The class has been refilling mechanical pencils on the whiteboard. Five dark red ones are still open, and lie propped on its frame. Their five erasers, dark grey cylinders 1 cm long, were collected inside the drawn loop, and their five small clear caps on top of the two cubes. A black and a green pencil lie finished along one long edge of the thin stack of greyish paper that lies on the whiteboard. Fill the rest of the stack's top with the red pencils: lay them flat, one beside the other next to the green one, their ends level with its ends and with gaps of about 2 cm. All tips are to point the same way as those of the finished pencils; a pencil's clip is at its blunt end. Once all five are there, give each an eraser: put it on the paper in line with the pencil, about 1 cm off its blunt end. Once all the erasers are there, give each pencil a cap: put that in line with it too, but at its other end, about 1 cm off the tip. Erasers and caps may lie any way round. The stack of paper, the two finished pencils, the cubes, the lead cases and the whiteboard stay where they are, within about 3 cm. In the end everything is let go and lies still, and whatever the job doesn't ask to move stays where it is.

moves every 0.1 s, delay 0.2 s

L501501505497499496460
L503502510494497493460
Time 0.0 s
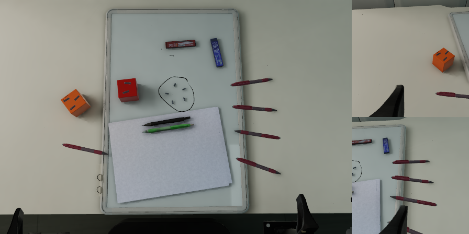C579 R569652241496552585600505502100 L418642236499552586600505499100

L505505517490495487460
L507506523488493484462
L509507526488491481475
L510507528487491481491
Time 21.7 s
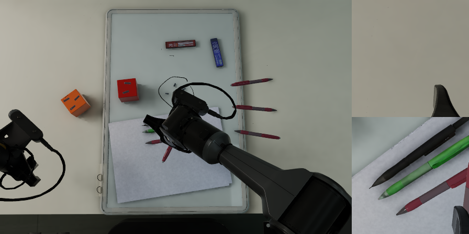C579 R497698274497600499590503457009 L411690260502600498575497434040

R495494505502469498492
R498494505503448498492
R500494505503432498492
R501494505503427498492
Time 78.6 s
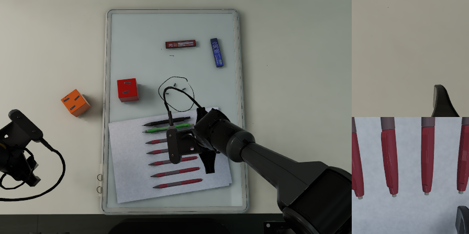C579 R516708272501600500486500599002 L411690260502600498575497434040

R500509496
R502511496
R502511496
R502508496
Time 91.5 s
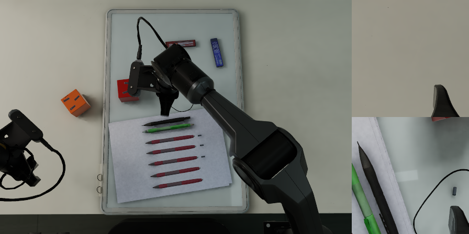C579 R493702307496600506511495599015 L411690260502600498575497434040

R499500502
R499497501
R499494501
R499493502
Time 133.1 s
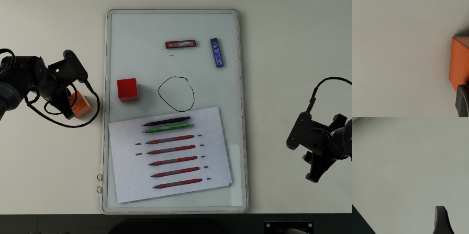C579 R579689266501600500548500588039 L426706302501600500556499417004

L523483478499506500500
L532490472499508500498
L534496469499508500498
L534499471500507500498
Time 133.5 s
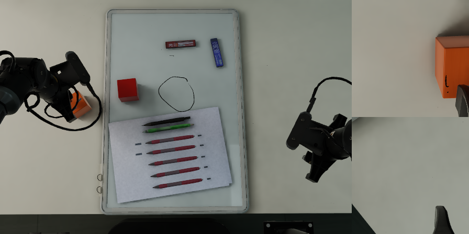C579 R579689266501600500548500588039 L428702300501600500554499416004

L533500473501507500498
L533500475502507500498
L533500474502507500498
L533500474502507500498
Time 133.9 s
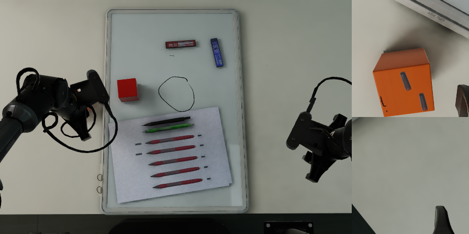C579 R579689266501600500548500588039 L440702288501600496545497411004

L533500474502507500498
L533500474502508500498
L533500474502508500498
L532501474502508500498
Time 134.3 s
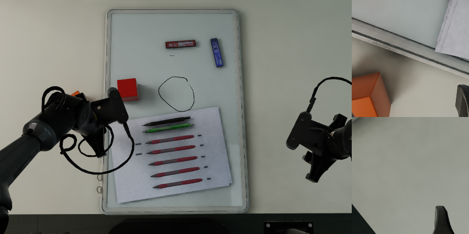C579 R579689266501600500548500588039 L451703279501600497537497407004

L532501475502508500498
L532501475502508500498
L532501474502508500498
L530502475502507500498
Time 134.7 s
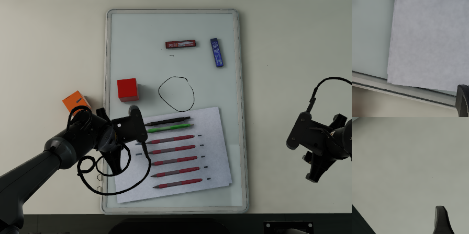C579 R579689266501600500548500588039 L461705270501600497529497404004

L527503477502507500498
L520503483501505500498
L515506487501505501498
L511510489501505501498
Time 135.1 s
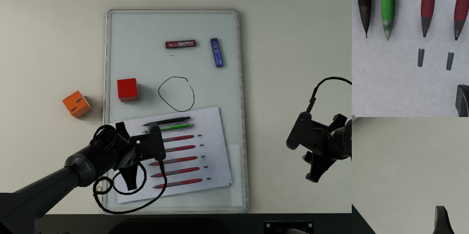C579 R579689266501600500548500588039 L471705262501600497521497402004

L510511490501504501498
L507510492501504501498
L503510495500503501498
L500510498
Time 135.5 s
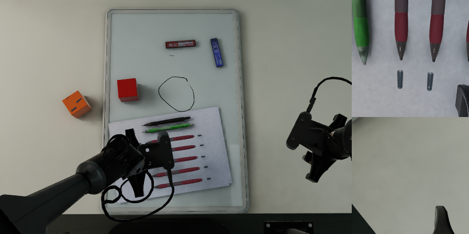C579 R579689266501600500548500588039 L475708258501600498517498402004

L499511499
L498511499
L498510499
L498507499
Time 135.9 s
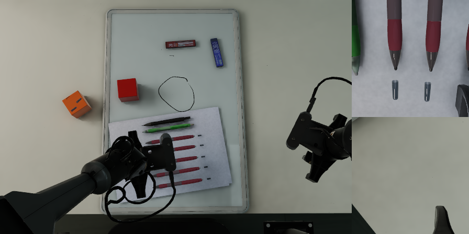C579 R579689266501600500548500588039 L476711258501600498516498401004

L498504499
L498502499
L498502499
L498502499
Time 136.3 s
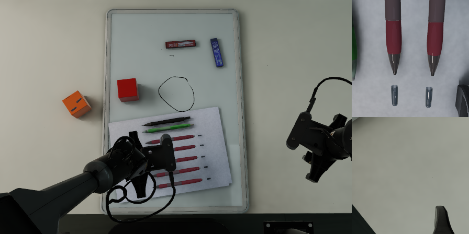C579 R579689266501600500548500588039 L476712258501600498516498401004

L498502499
L498502499
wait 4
L500498500500500500514
L500497500500500500513
L500485500500499500510
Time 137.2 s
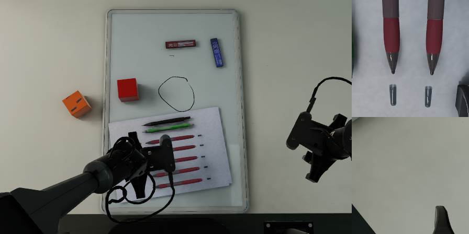C579 R579689266501600500548500588039 L476713258500600498515498401005

L500473500
L494464506501494500500
L489460513501490500500
L481465522500487500500
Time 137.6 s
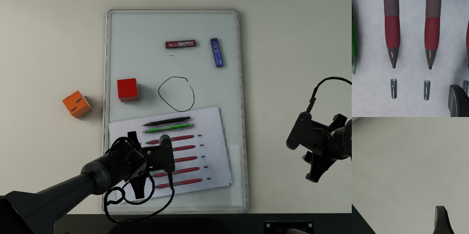C579 R579689266501600500548500588039 L475709258500600498515498401016

L475471527500486500500
L472477530500486500500
L471481531500487500500
L470484531500487500500
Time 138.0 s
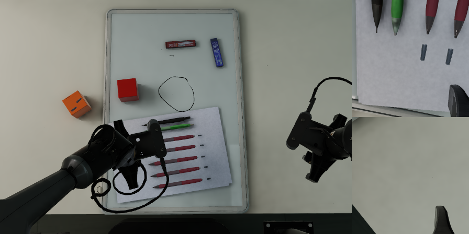C579 R579689266501600500548500588039 L471701263500600499526499403016

L470485532500487499500
L470486531500487499500
L470486531500487499500
L471488530499487500500
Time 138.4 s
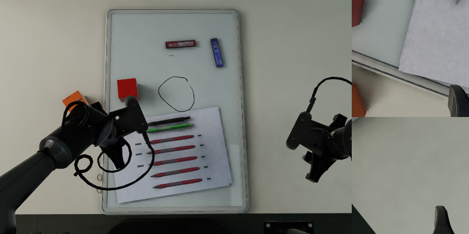C579 R579689266501600500548500588039 L459697275500600499542499409016

L471490529499487500500
L471491529498487500500
L470491529498487499500
L471491528498487499500
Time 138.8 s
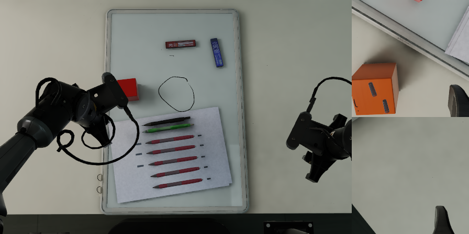C579 R579689266501600500548500588039 L450694286500600500555500416016

L474491525499488499500
L482493518499491499500
L486494514498492499500
L488495512498492499500
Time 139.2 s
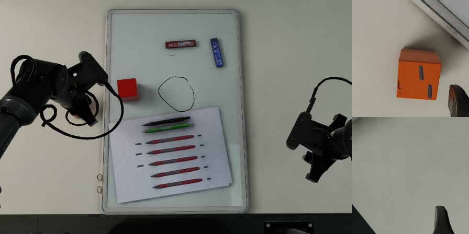C579 R579689266501600500548500588039 L440692296500600500565500424016

L490496511498492499500
L491496509499493499500
L493496507499494499500
L496499504499495499500
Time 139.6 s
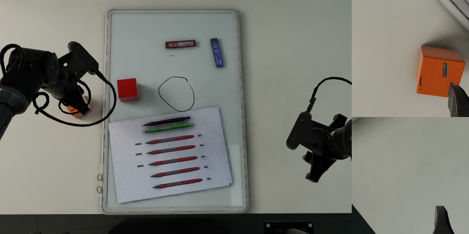C579 R579689266501600500548500588039 L436692301500600500569500428016

L498502503499495499500
L499504502499496499500
L499505503499496498500
L499503503500497498500
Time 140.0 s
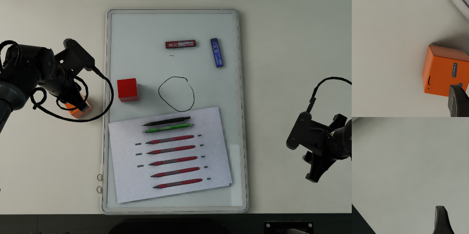C579 R579689266501600500548500588039 L434693302500600499572500431016

L500500503500497498500
L502497503501498498500
L502497503
L502497503
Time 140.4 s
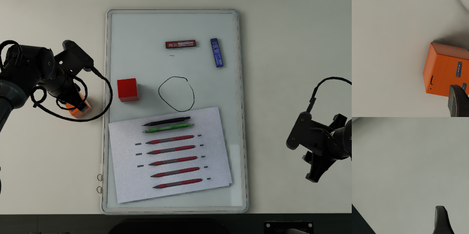C579 R579689266501600500548500588039 L433695302499600497573499432016

L502497503
L502497503
L502497503
L501498502
hold
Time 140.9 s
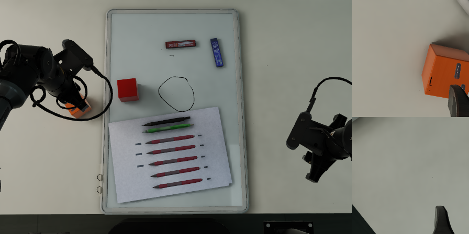C579 R579689266501600500548500588039 L433694302501600498574498432016

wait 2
L502511497500501500500
L504522495500502500500
L505529493499503501500
L505531491498504501500
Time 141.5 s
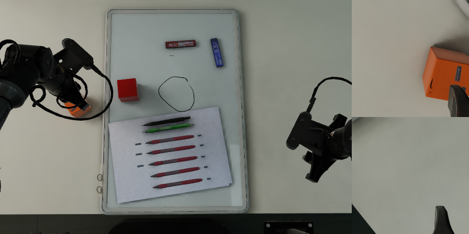C579 R579689266501600500548500588039 L434695303501600499574498433016

L505527492498504500500
L503522494499504500500
L502516496499503500500
L502512496
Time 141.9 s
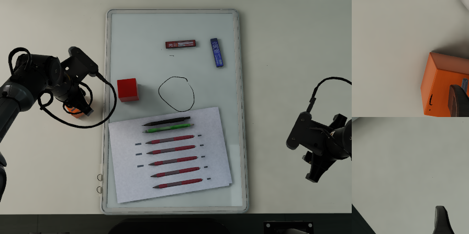C579 R579689266501600500548500588039 L434703301501600499573498431016

L502509496
L502507495
L502505495498501501484
L502502495498501501484
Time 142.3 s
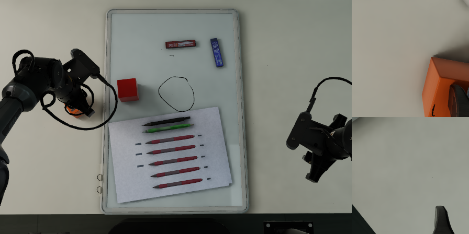C579 R579689266501600500548500588039 L434706301501600499572498431016

L503492493498502501500
L504482492498503501500
L512482483499507500500
L520484474499510500500
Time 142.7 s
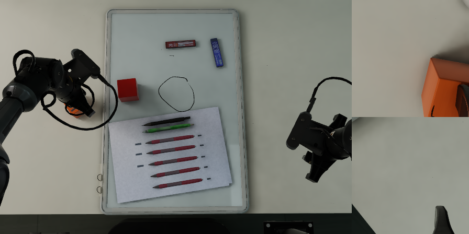C579 R579689266501600500548500588039 L435705301501600499572498430004

L526492466499512501498
L528498463499512501498
L528501464500512501498
L527502467501512501498
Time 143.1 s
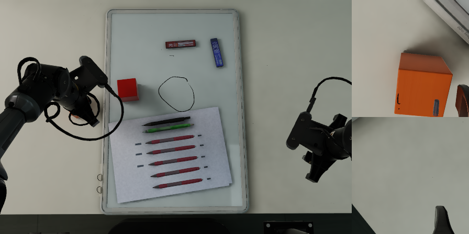C579 R579689266501600500548500588039 L441701294501600498566497425004

L527502468501512501498
L526503468501512501498
L526503467501512501498
L525503467501512500498
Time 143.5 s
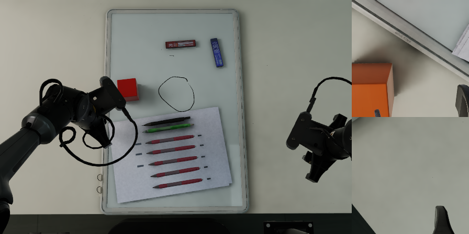C579 R579689266501600500548500588039 L450702283501600497556497417004

L525503467501512500498
L525503467501512501498
L526503467501512501498
L526503467501512501498
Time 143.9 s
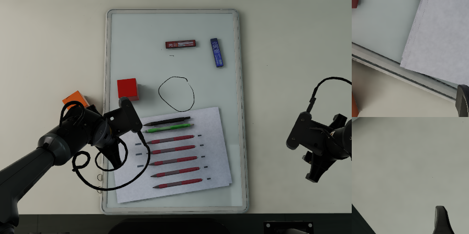C579 R579689266501600500548500588039 L459703272501600497545497411004

L525503468501512501498
L524503468501512501498
L523504469501511501498
L520505472501510500498
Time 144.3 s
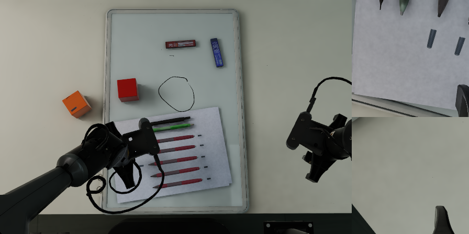C579 R579689266501600500548500588039 L467704263501600497535497406004

L515504478501508500498
L511508482501508501498
L508510485501507501498
L505512487500507502498
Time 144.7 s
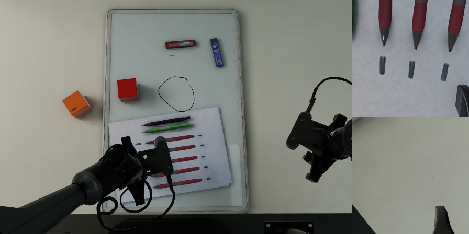C579 R579689266501600500548500588039 L475706254501600498524498403004

L502512489500506502498
L499512492500504502498
L497512495500503502498
L496513497500503502498
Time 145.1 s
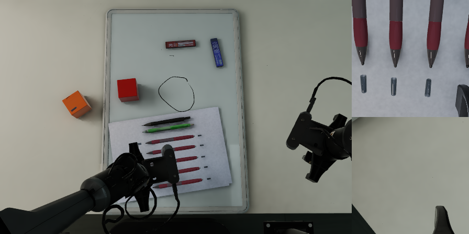C579 R579689266501600500548500588039 L478708251502600498519498402004

L495513497500503502498
L495512497500503502498
L495509497499502502498
L495506497499502502498
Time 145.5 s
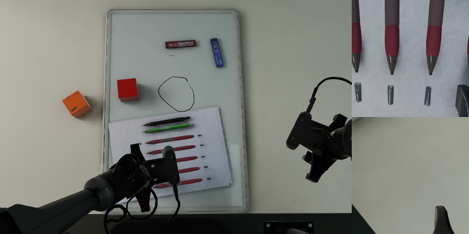C579 R579689266501600500548500588039 L478711250502600499519498402004

L495505497500502502498
L495504497
L495504497
L495504497499502502498
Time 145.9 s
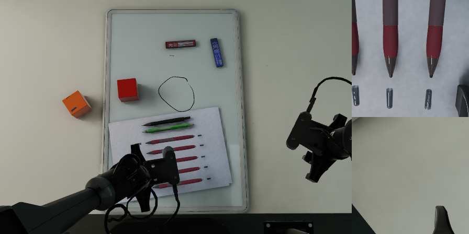C579 R579689266501600500548500588039 L478712250502600499519498402004

L496503497
L497502498
L498501499
hold
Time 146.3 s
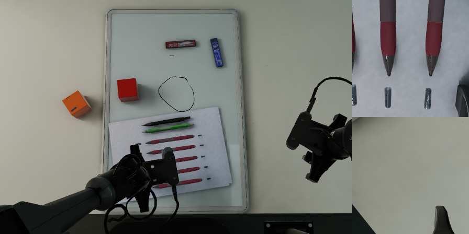C579 R579689266501600500548500588039 L478713250501600498518498402004

hold
hold
hold
L500498500500500500514
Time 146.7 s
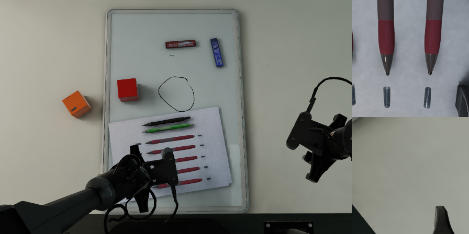C579 R579689266501600500548500588039 L477713250500600498517498402004

L500497500500500500514
L500486500500500500510
L500475500
L495465506501496500500
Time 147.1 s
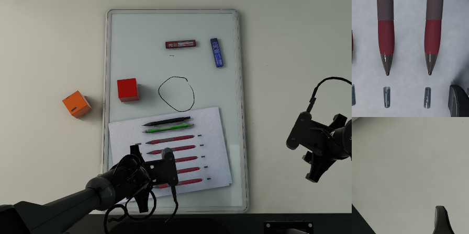C579 R579689266501600500548500588039 L477713250500600498517498401016

L492461512501493499500
L484466520501490499500
L478472525501489499500
L474479528501490499500
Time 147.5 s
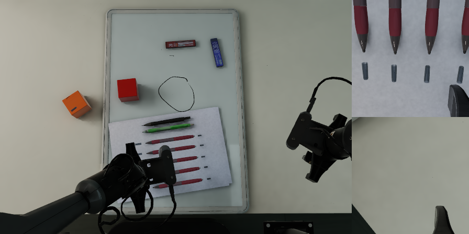C579 R579689266501600500548500588039 L475704251499600498520498402016

L473482530501491499500
L473484531501491499500
L473485531501491499500
L473486530501491499500
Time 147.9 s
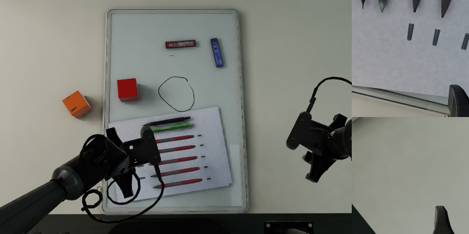C579 R579689266501600500548500588039 L466699260499600498531498405016

L473487530501491499500
L472487530501490499500
L472488530501490499500
L472489530501490499500
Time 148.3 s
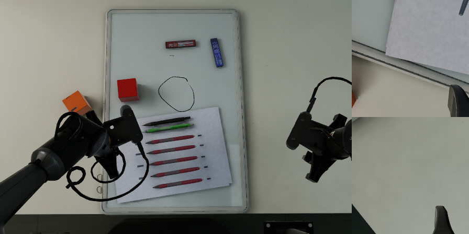C579 R579689266501600500548500588039 L457696270499600498540499408016

L472490529500491499500
L472491528499490499500
L472492528499490499500
L473493527499490499500
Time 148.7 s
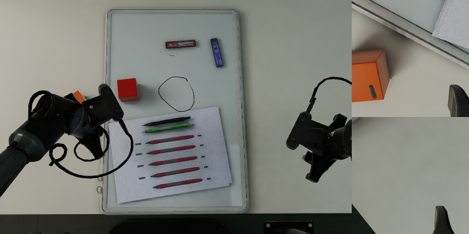C579 R579689266501600500548500588039 L447693280499600500550500413016

L476493524500491498500
L482494519500493498500
L486495515500494498500
L489496513499494499500
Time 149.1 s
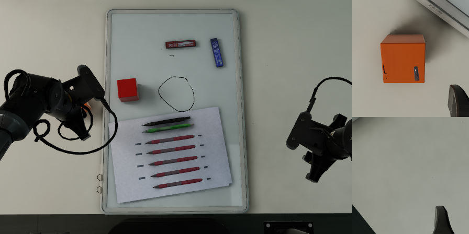C579 R579689266501600500548500588039 L437692289499600500558500418016

L491497512499494499500
L493497510499495499500
L495497507500496498500
L497500505500496498500
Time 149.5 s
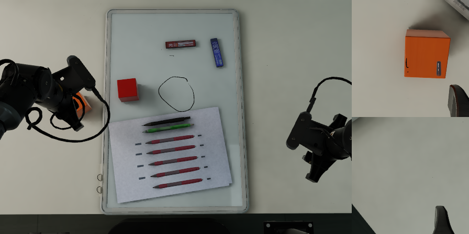C579 R579689266501600500548500588039 L433692293499600499561500421016

L498503504500497498500
L500505504500497499500
L500506505501497499500
L501503505501497498500
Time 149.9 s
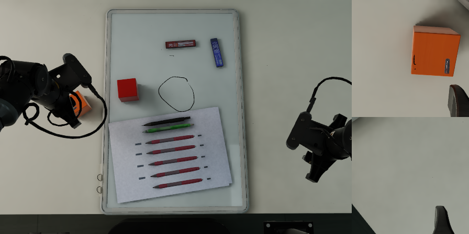C579 R579689266501600500548500588039 L431693294499600498563499423016

L501501505502498498500
L501499505502498498500
L502499504502498499500
L502498504
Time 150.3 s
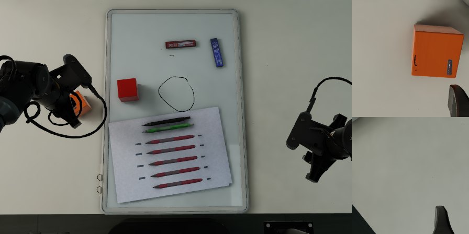C579 R579689266501600500548500588039 L431694294499600497564498423016

L502498503
L502499503
L502499502
L501499502
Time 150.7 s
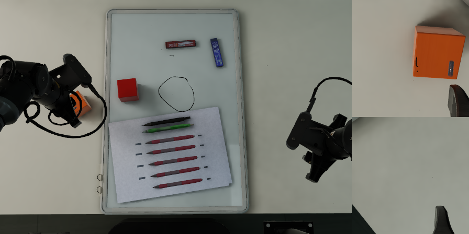C579 R579689266501600500548500588039 L431694294499600498564499423016

hold
hold
hold
L500510501
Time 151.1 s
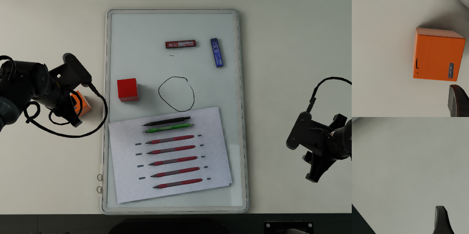C579 R579689266501600500548500588039 L431694294500600498565499424016

L499520502
L499527501
L498529498499500500500
L498524497
L498520498
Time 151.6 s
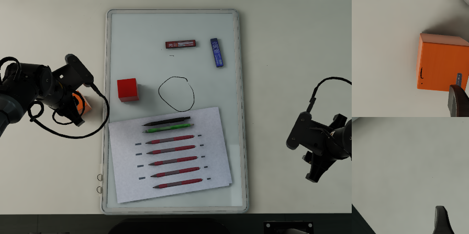C579 R579689266501600500548500588039 L432698296500600500565500424016

L498514498
L498511497
L498508496
L499506496
